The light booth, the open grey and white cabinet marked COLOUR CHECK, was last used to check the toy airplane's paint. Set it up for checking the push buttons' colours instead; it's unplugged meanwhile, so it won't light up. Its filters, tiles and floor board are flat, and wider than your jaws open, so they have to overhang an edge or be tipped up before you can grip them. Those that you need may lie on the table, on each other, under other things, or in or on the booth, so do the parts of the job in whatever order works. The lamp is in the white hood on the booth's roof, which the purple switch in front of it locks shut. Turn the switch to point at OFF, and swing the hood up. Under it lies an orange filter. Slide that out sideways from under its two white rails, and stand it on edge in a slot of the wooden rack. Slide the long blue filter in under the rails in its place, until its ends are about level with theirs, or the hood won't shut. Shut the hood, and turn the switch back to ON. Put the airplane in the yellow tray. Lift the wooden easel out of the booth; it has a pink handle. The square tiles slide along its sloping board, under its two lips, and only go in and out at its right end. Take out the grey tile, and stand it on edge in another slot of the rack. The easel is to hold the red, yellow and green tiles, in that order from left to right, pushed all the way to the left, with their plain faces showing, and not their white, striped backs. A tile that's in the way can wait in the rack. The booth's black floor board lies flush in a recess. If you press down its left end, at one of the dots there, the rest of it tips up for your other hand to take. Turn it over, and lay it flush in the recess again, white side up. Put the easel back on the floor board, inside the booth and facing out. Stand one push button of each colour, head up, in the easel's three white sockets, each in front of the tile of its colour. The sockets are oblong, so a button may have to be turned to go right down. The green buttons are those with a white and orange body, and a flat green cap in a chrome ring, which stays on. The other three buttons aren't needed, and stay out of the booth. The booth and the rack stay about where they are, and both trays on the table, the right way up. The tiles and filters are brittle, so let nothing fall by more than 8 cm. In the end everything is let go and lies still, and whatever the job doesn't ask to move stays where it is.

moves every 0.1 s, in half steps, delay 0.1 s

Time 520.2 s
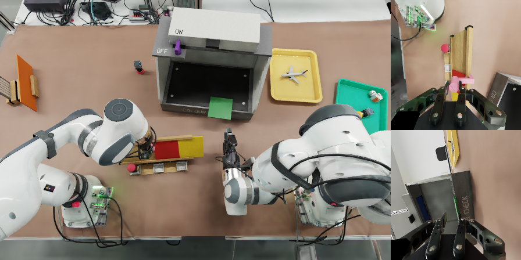C570 R532737336491507599490599492031e576619280 L452715310501600500490500600026e374605227

R474520526518474480500 L502520500
R473510534513480487500 L502520500
R473502528509484493500 L502520500
R476496524504488498500 L502520500
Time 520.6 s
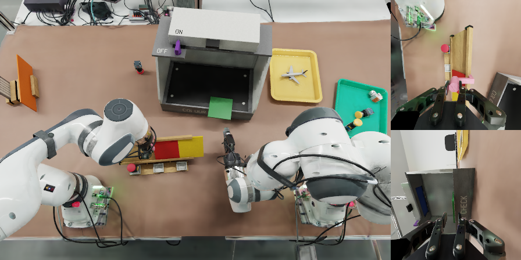C570 R531741341484501599501600499031e571624281 L452715310501600500490500600026e374605227

R478494518502490500500 L502520500
R478494518502490502500 L502520500
R480498520500490502500 L502520500
R482500522500490502500 L502520500
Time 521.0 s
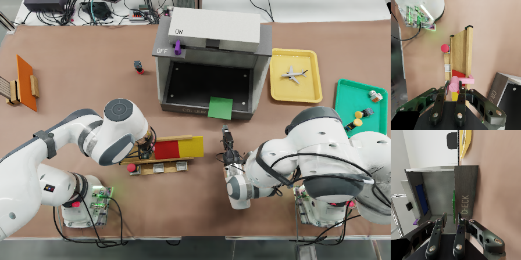C570 R529740343483500599501600500031e571625282 L452715310501600500490500600026e374605227

R484502523500492502500 L502520500
R484502519498492502500 L502520500
R485504513498492502500 L502520500
R485506507498492502500 L502520500
